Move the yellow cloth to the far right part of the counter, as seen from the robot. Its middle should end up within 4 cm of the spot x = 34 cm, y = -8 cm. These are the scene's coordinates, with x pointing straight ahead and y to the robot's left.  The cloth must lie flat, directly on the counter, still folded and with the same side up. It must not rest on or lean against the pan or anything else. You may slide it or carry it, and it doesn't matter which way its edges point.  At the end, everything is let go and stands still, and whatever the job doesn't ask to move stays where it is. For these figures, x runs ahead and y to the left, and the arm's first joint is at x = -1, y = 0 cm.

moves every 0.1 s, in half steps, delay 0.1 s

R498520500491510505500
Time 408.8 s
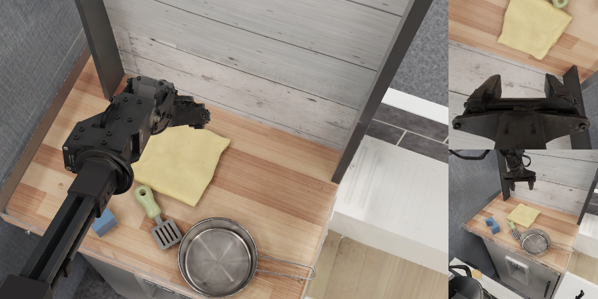C566 R485658329512591540401510505052

R496540503481518510500
R495552505476522511500
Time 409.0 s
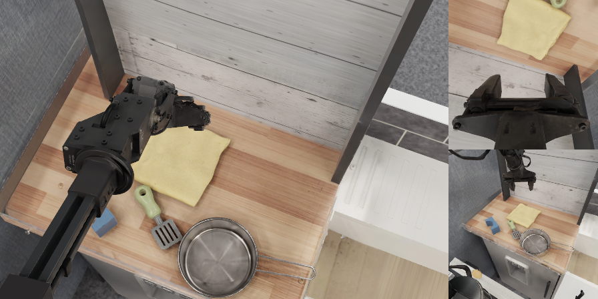C566 R485659329511592537401508510052

R497556508476522511500
R493556507476520511500
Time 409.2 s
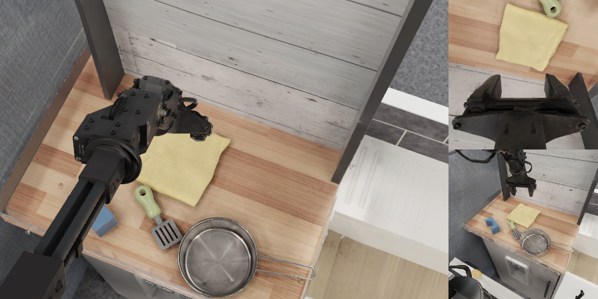C566 R485664328509595529402504518052

R493554507476520511500
R493552507477520509500
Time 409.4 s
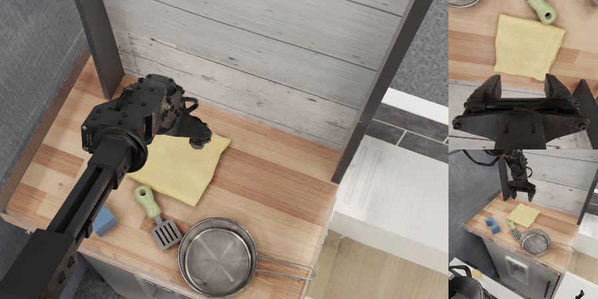C566 R485669329507598520403501525052

R493546507479518509500
R493536507483512506500
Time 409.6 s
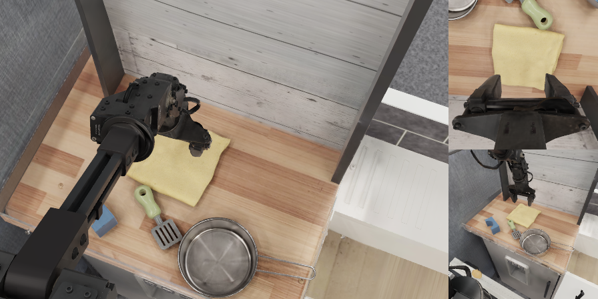C566 R485673329504599512405500532052

R495530505487510504500
R495528507489510505500
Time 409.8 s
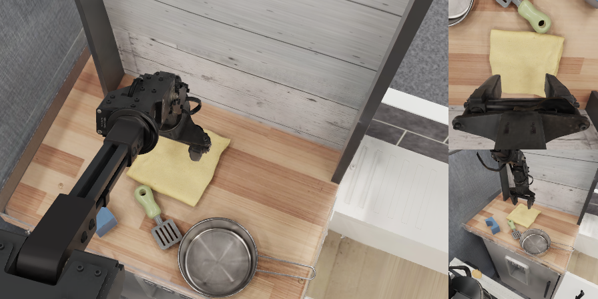C566 R485676329503600507407500535052

R495522507491510505500
R495522505492508503500
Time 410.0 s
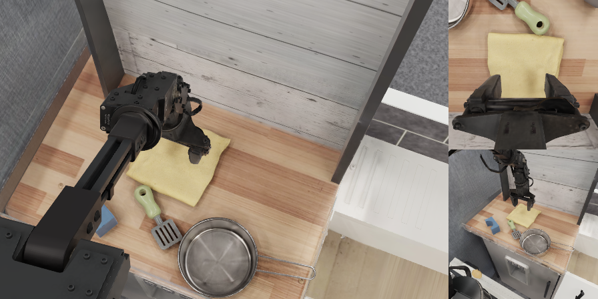C566 R484678329501600504408500538052

R495520505492506503500
R495520505494506503500
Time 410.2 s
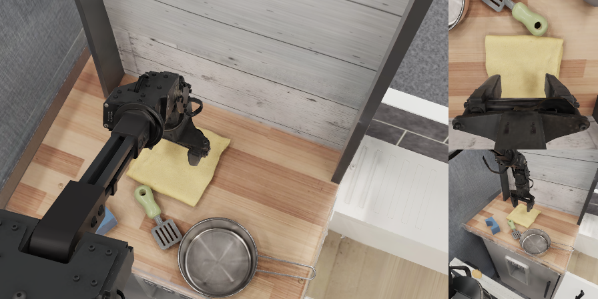C566 R484680329500600501409500541052

R499510506
R501502504502502498500
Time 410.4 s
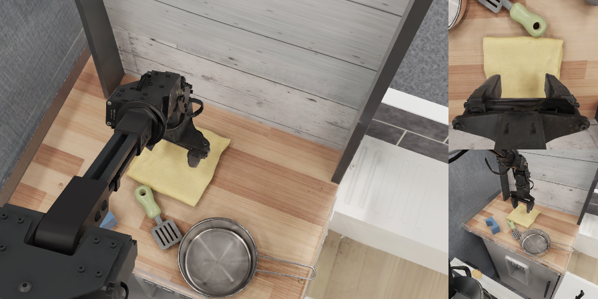C566 R484681329499600499409499542052

R503502504
R501502504
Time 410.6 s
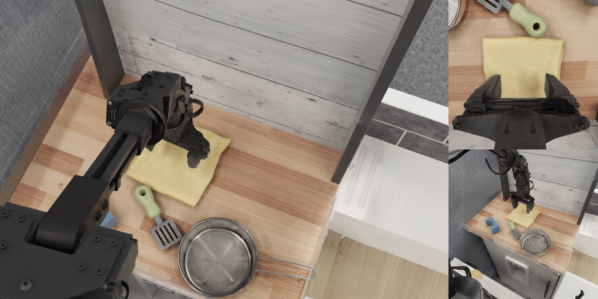C566 R484681329499600499409499542052

R501502504
R500504504
R500504504
R501504504
R501502504
R501504504
R500502504
R499502506
R500504504
R501504504
R501502504
R501502504
R500502504
R500504504
R499502506
R501504504
R501504504
R501504504
R501504504
R500504504
R501502506
R499502506
R500504504
R503510504
R503516504
R503514504
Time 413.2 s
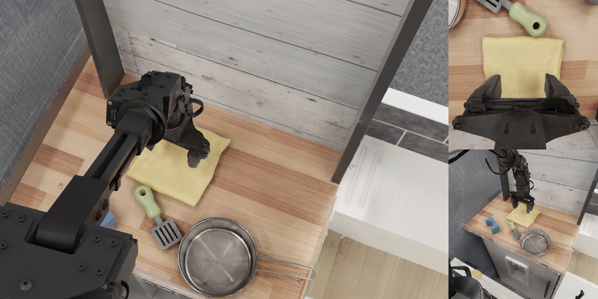C566 R484681329499600500409499542052

R501516504
R502522502
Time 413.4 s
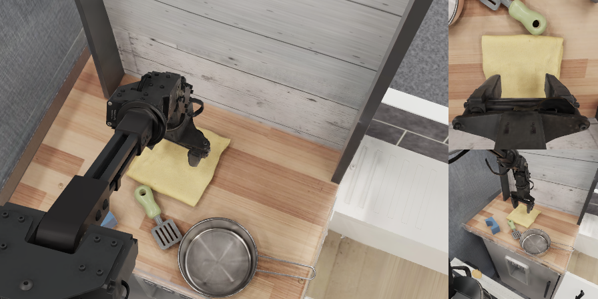C566 R484682330499600501409499542052

R502522502
R502522502
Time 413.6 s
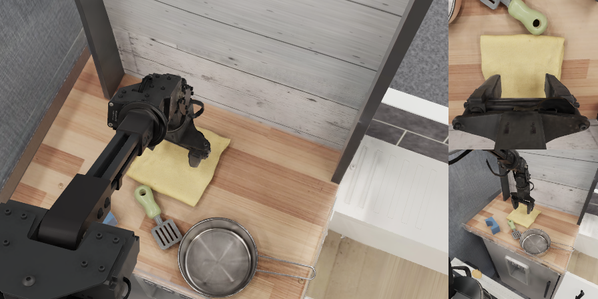C566 R484683330499600501409499542052

R502522502
R500518502
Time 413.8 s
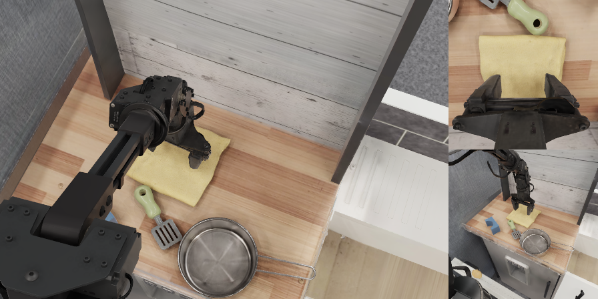C566 R484684330499600501409499542052

R500520502
R502522502
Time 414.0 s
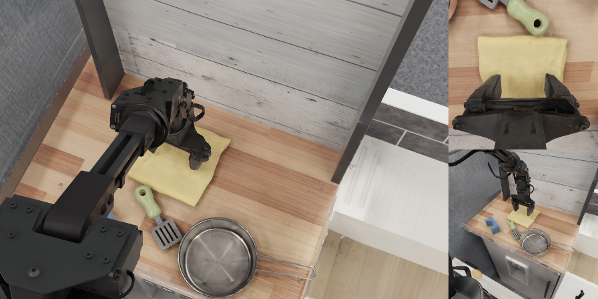C566 R484685330499600501409499542052

R502522500
R500522500
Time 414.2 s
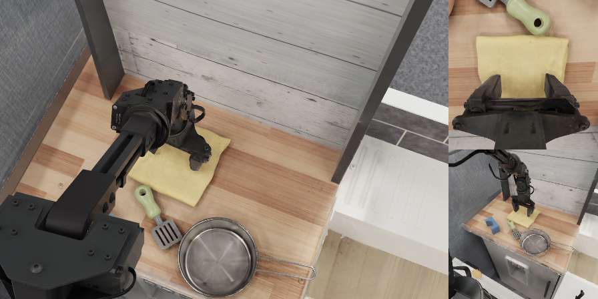C566 R484687330499600501409499542052

R500522500
R500520502
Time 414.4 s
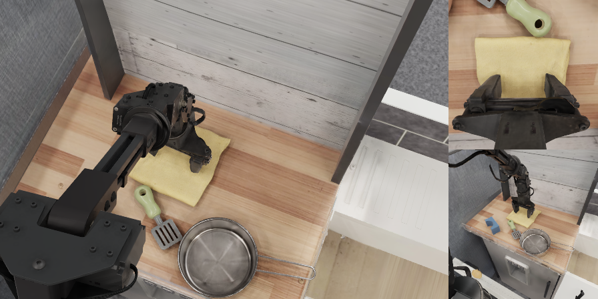C566 R484688330499600501409499542052

R500520502
R500526502
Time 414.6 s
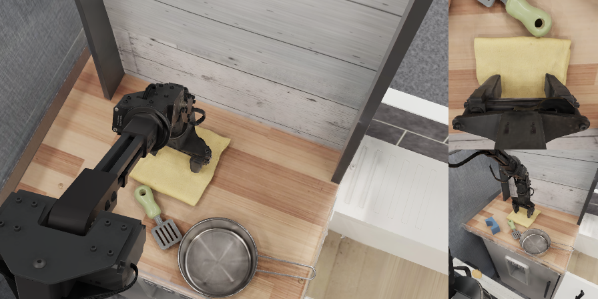C566 R484688330499600502409499542052

R500526500
R500500500500500500500
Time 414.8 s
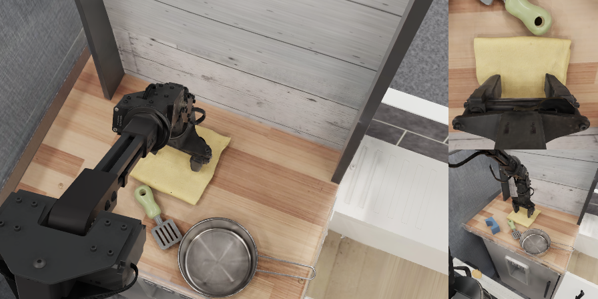C566 R484688331500600503409498542052

hold
R500508500
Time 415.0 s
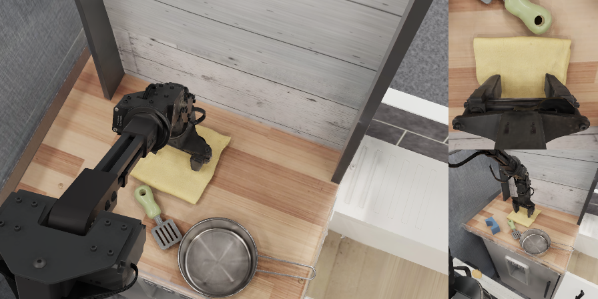C566 R484688331500600503409498542052

R498508498
R516518498496498500500
R532526498492498499500
R554522501494494499500
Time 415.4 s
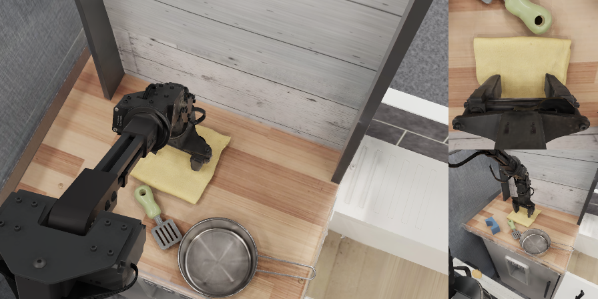C566 R485688331500600503409498541052

R577522498494492501500
R562522492
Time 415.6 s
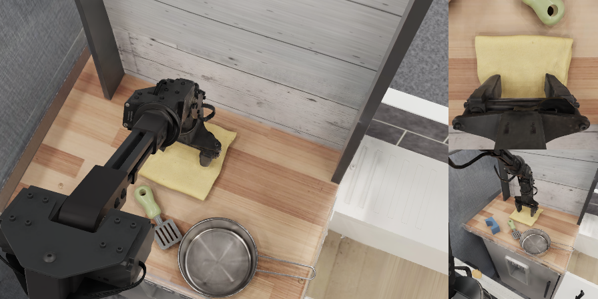C566 R489688332499600503407498537052

R559520483496500500500
R565520476496492500500
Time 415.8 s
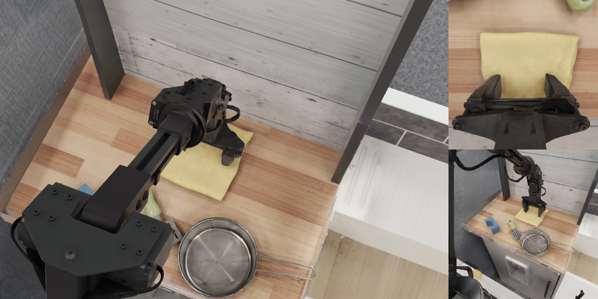C566 R495688332499600503407498537052

R559520477494494499500
R559520463494498499500
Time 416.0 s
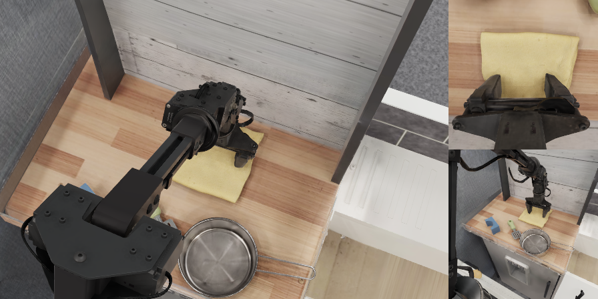C566 R500688331500600504406499533052

R561518451494492501500
R546518457494496501500
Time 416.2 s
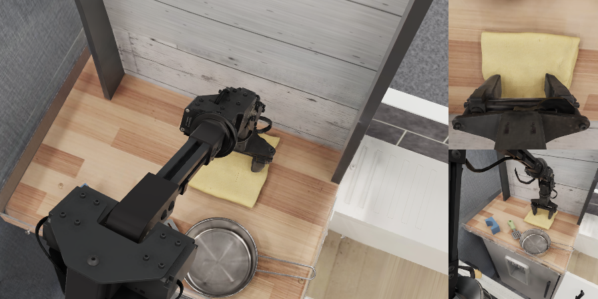C566 R505688329500600504404499530052

R542518451494504501500
R541518443
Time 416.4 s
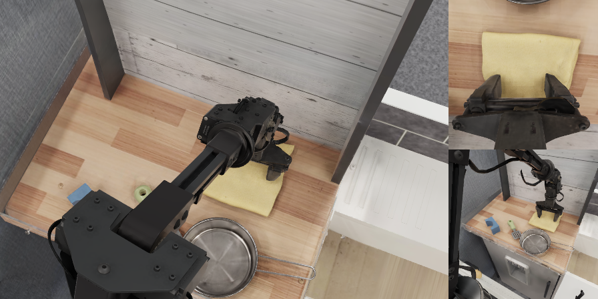C566 R509688325500600503404499529052

R535518446494500501500
R528518455494502501500
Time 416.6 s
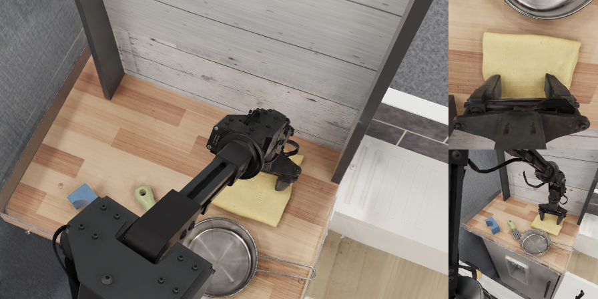C566 R512688321500600503404499528052

R518500472
R508484481
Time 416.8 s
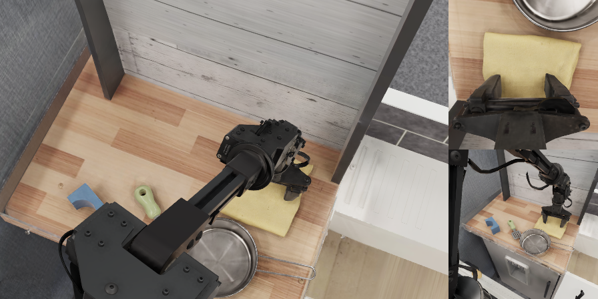C566 R514688319500600503404499529052

R508458487
R507436495
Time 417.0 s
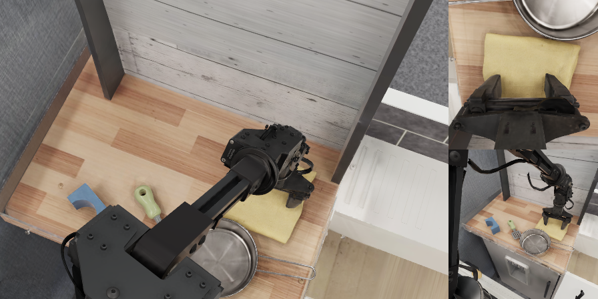C566 R514687316498600499405498530052

R508418503
R509412507505500495500
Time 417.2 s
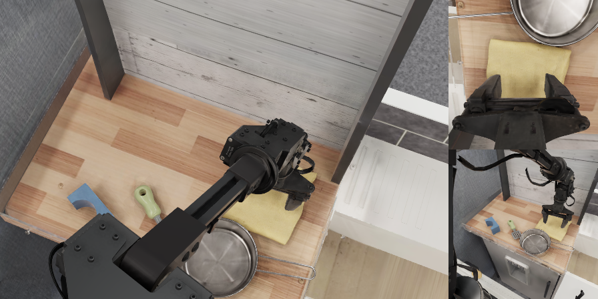C566 R514681315497600497404498529052

R507450507505500495500
R503488508
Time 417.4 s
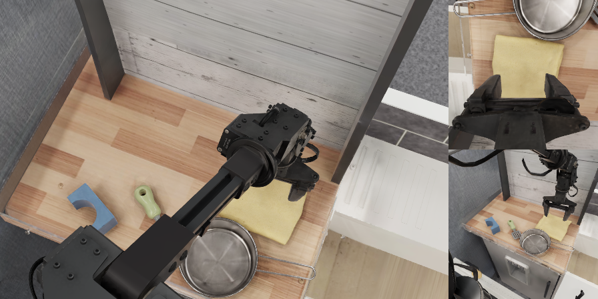C566 R514674315498600498404499529052

R497510506
R498510504
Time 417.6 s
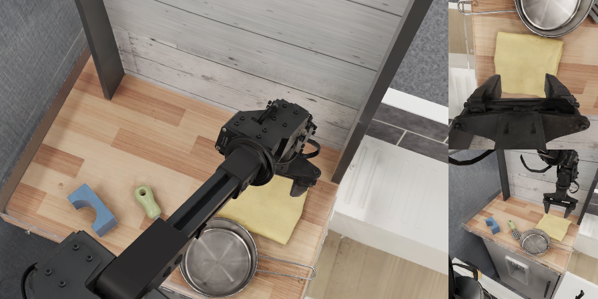C566 R514672315499600499404499529052

R501506504
R504504502
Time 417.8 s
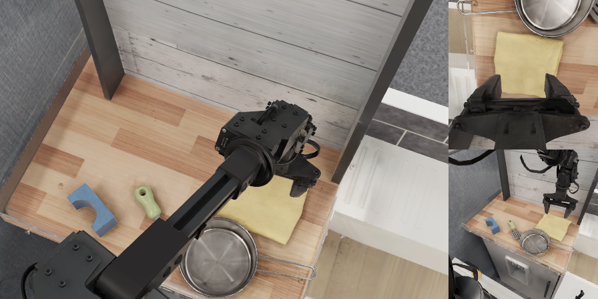C566 R514673315499600500404499529052

R503504504
R501502504
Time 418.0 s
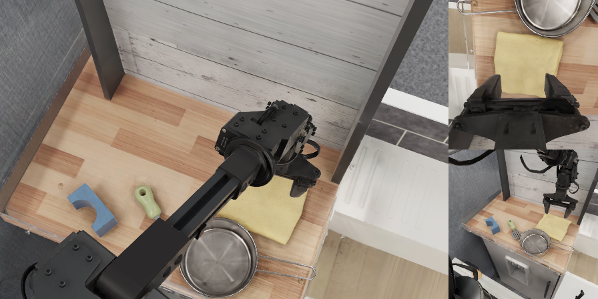C566 R514673315499600500404499529052

R503504504
R503504504
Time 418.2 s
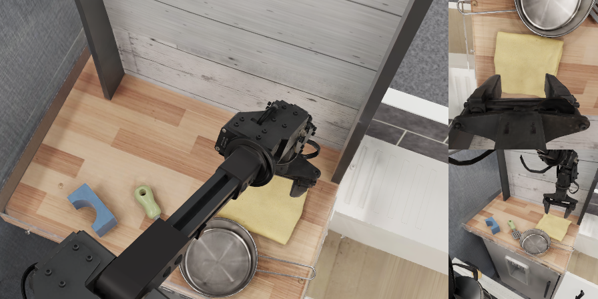C566 R514673315499600500404499529052

R502504502
R504502502
